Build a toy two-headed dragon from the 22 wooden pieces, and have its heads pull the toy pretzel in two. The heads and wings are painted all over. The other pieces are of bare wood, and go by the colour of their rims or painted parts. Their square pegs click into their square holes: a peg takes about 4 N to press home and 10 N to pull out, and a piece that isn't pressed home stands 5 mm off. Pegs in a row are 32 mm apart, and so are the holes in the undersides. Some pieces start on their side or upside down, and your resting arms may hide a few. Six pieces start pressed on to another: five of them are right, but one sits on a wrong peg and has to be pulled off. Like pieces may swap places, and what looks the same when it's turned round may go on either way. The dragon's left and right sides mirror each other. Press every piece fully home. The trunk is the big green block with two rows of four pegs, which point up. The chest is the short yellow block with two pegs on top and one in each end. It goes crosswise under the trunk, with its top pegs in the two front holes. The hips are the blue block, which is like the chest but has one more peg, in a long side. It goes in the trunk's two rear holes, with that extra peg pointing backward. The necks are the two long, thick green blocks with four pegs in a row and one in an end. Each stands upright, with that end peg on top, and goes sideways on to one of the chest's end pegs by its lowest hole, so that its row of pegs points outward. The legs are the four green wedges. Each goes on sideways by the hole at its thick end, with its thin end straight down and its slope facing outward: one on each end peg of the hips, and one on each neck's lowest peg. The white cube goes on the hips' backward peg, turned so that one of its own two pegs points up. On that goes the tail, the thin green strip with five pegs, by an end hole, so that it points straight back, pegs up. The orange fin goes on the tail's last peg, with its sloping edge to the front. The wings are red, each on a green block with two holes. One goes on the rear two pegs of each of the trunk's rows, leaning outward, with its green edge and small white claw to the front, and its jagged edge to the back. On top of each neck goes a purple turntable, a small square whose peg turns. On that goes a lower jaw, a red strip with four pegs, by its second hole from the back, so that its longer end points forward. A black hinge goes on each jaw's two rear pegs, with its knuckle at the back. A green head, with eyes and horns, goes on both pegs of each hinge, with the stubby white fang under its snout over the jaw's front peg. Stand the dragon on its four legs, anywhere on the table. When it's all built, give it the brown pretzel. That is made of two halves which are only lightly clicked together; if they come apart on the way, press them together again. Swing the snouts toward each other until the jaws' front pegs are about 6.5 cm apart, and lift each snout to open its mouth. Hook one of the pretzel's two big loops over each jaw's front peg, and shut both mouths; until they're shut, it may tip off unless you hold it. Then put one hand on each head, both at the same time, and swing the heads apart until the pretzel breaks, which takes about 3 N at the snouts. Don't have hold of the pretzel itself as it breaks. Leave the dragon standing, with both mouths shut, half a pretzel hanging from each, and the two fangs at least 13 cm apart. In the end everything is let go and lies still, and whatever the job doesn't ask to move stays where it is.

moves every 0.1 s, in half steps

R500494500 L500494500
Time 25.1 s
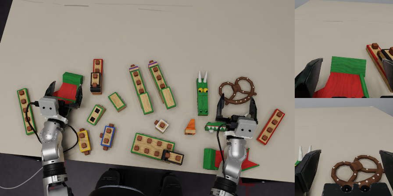C572 R570707317515500599599502485082e545702231 L437714331516511598599495484082e439707242

R500488500 L500488500
R500472498 L500470496
R501460494498498500500 L495454492500500498500
R501462476493494507500 L484442460500500486500
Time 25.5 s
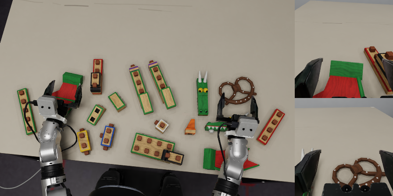C572 R569703316514502599599501486082e547702229 L437710329517511598598493483082e437706239

R503472457487490513500 L472438431501500476500
R504486439480484518491 L461432400503502470491
R501492434474480521491 L458422388503506468491
R504488439464478518484 L457416398494510483483
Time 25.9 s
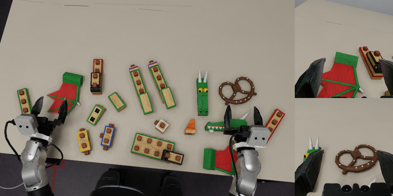C572 R571702306505517598599508494072e553698221 L430701312519511598596477484072e432705228

R505482451455478513488 L461412416486516500488
R506474461450482505491 L471432455470518521491
R506472465450486499500 L480456482457516531500
R506468465453490495500 L484480502450512536500
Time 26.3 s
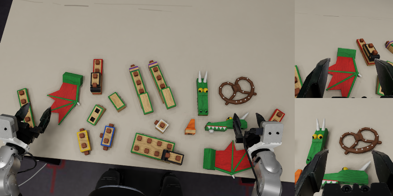C572 R571698300494541591600509502061e562689219 L426690305527527593596485477061e420696226

R508466465455492491500 L485496506445510534500
R508468461459494492500 L483508506443506530500
R510468461461494492500 L484514504443506528500
R509476467472496497500 L484516500454502519500
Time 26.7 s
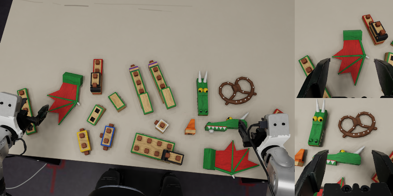C572 R572692294494565576600501507061e569676223 L424688307522562575596501471061e411677237

R508482477480498498500 L486514498467500512500e490430515
R505492487490502503500 L492510497482498502500e494460503
R506492495 L494498501
R504494498e503490494 L496494504
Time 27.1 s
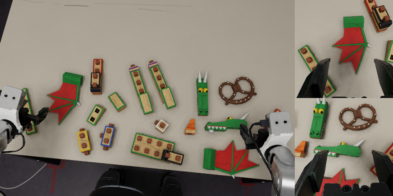C572 R572691292493570571600502508061e571672224 L424691306521572566595500470061e410670239

R506494499e503490492 L492490505
R506492501 L492490505
R506492503 L492488505
R504492502 L494490503
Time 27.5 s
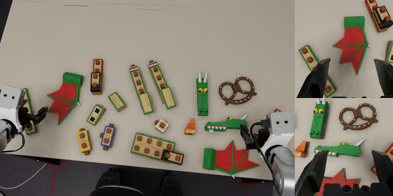C572 R573691292493570571600503508061e571671223 L424691306520572567596500471061e410669239

R504494500 L496492502
R502496500 L498494502
hold
hold
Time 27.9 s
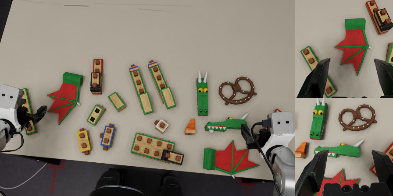C572 R573690292493570571600503507061e571671223 L423690307520571568596500472061e410669239

hold
hold
L493492507507500505500
L487482513515500506500
R498502502502498498500 L473456531534500516500
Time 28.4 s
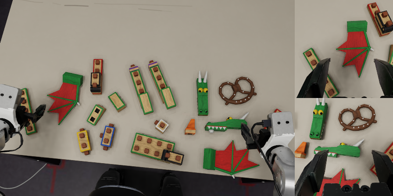C572 R573690292493570571600503507061e571671223 L422689308519570569596502472061e410669239

R496504504 L463432544551500523500
R494506505 L457412551563498527500
R492510505e501494494 L457400553569496527500
R490510505e501494494 L461390548571496529500
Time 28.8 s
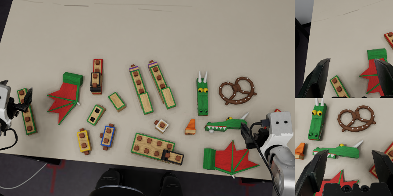C572 R573691292494569572600501507061e571671223 L416674317511541590594525477061e410672237

R487510505 L464386544571494529500
R489510507 L470380537571492527500
R488510505502500500500 L477380531569492525500
R488512505 L486380524569492523500
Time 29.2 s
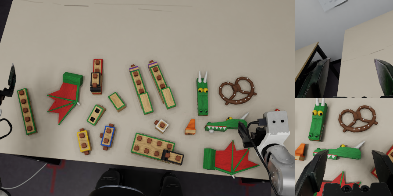C572 R572692293494569572600501507061e571671223 L412655323505506600590542493061e411674239

R487512505 L494380517569490523500
R487512505500498500495 L505380510567490523500
R485514506502498500495 L514380502565488523500
R485516506 L528386495565488525500
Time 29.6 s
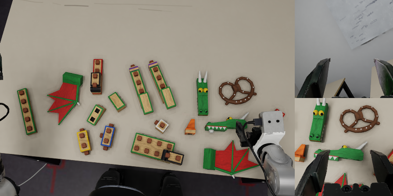C572 R570694294495568573600500507057e570673223 L412629325500459591583550523061e413674247

R483516508e498506498 L539390488565488525500
R485520508e498506498 L554400478563488527500
R481520508 L567406471562486530500
R479522508502500500495 L584422459560486532500
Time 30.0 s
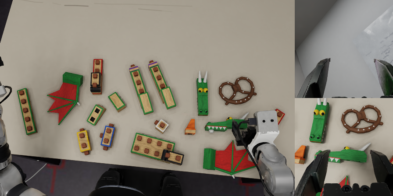C572 R569696295495568573600500506056e570674223 L418610321502429570575547546061e416672254

R477524507502500500495 L595434450560488536500
R475526509502500500495 L610458438557490540500
R475524509 L621472427557490544500
R473526509502500500500 L628502418555492548500
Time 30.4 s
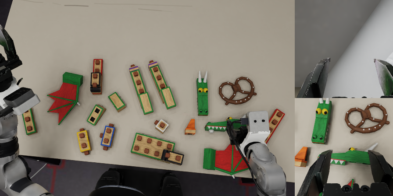C572 R565701296496568574600500505050e568679224 L436599309517409538559540570061e419671258

R473526509 L633518409556496550500
R473526509504500500500 L629548410552500555500
R475524511 L625566410548502557500
R475522511504502498500 L614586417547504561500
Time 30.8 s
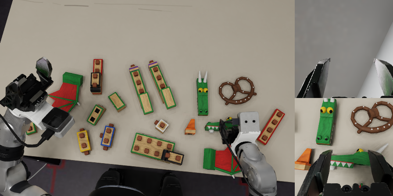C572 R561705298496566575600501504050e566683224 L457607294546412510547534582061e418673256

R475522509 L606596418545506562500e495518487
R473520509502502500500 L595606429543508564500e497514486
R475520509 L585608433541510562500
R475518509502502500500 L572610444539508564500
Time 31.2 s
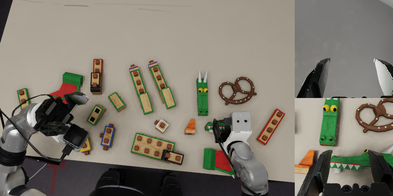C572 R557709299498566575600501502050e564686225 L472624281574434488539528587061e416674254

R475516509 L565614453537508564500
R475514509504502498500 L556614462535506567500
R475512509 L551612468533506567500
R475512509 L541604473533506567500
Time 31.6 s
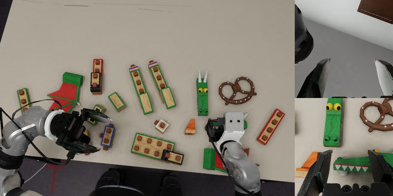C572 R555711300500566575600501500050e562689226 L480640275591467476533524591061e415672252

R475510509502500500500 L536600478533506567500
R473510509 L529596485531502567500
R473510509502502500500 L525592489529500567500
R473508509 L519584494529496567500
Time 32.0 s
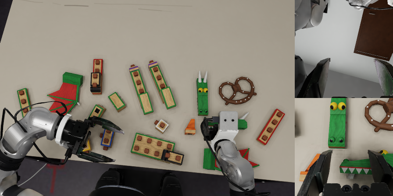C572 R551714301501566576600501497050e560692228 L486656271594515471527515595061e416665254

R473508509502500500500 L514578499529492567500
R473508509502500500500 L508572503529488567500
R473510509 L503568506527486567500
R473512513504500500500 L499560508527482563500
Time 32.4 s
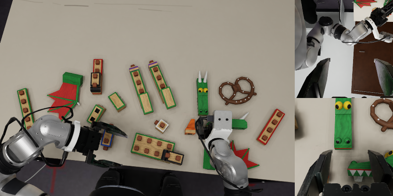C572 R548716302502565576600502496050e558694229 L488666270582555483518503598061e418658258

R474512517504500500500 L497554510525480560500
R480514518 L497540508512486541500
R486512518 L496526500500492522500
R489508511 L496516502497496506500e497490494
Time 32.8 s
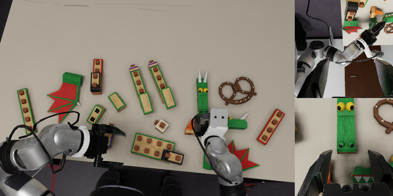C572 R547718305504565576600501494050e556695230 L487672272569572495510497599061e422653262

R487504507 L502506500e497490492
R488500503 L504502500
R488498503 L506502497
R486498503 L502500500
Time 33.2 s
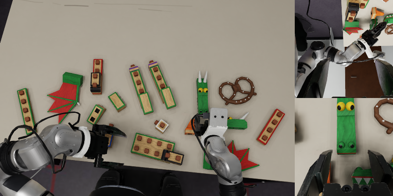C572 R547718305504565576600502494050e556695231 L487672271569572495510498599061e421652261

R488498503
R490498503
R492498503
R496498500
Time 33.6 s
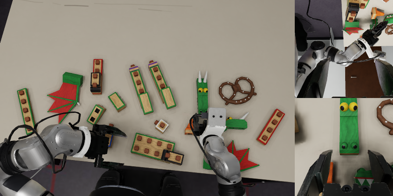C572 R546718305503564576600501495050e555696231 L487672271569572494511498599061e421652261

R496498500
hold
hold
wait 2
R503510512
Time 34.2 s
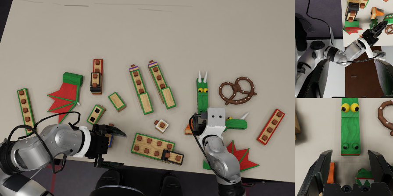C572 R545718306502564577600502496050e555696231 L487672271569572495510498599061e421652261

R504516520500502500500
R508520521
R506520517
R506518515
